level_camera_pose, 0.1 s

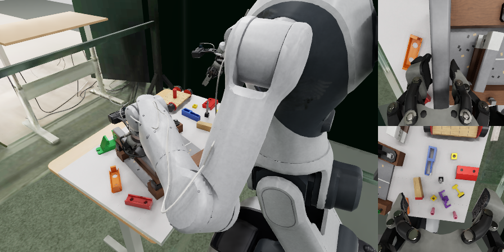R 93 499 1024, -41 89 20, 43 0 90, 121. L -190 584 642, -32 88 37, 76 0 65, 31. Camera 698, 0 60 80, 100 0 0
R523625506459589520543500590121 L453646410468588537576500565031

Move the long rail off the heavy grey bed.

L446640412467586538576500565000
